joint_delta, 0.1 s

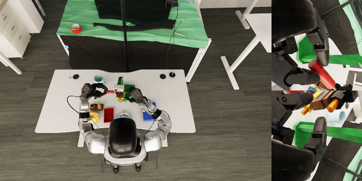R joints -39 -38 31 -17 58 47 -38, 337 -3 244, 11 94 -33, 99 -12 0, 30, tips 3 64 131, 1 102 126, -44 44 62. L joints -35 34 5 9 -12 38 -37, 353 125 277, -12 -95 -30, -99 12 1, 17, tips 17 -70 128, 16 -91 131, -33 -36 59. Camera -162 -46 1157, 50 -2 -86, -5 -100 0

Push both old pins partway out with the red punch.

R466462546513471542531507i500500500 L495543485541525453480483t500500500i500500500
